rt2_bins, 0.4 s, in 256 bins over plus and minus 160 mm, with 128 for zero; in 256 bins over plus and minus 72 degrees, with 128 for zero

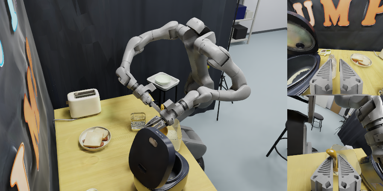R 282 164 157, -55 56 -62, 31 82 48, 19. L 457 341 219, 93 13 -34, 14 -99 -1, 32. Camera 813 1248 1123, -29 -77 -56, -94 35 0

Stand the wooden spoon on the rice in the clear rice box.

0 129 128 128 128 128 129 160 128 128 128 128 128 128 182
